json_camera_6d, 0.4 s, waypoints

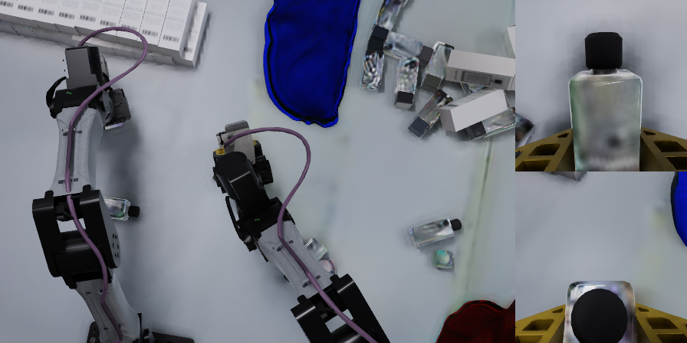R -42 -43 1230, -20 -60 78, 97 -26 5, 34. L -297 -121 1272, -6 -6 100, 96 -26 4, 34. Camera 1259, 0 -18 -98
{"right": {"position": [-0.042, -0.043, 1.230], "rotation": [-0.171, -0.757, -0.630, 0.966, -0.256, 0.046], "gripper": 0.034}, "left": {"position": [-0.297, -0.121, 1.272], "rotation": [-0.257, -0.964, -0.072, 0.964, -0.261, 0.045], "gripper": 0.034}}

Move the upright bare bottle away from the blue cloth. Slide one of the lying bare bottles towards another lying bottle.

{"right": {"position": [-0.033, -0.038, 1.182], "rotation": [-0.187, -0.732, -0.655, 0.952, -0.299, 0.062], "gripper": 0.000}, "left": {"position": [-0.291, -0.112, 1.255], "rotation": [-0.308, -0.948, -0.077, 0.949, -0.312, 0.053], "gripper": 0.000}}
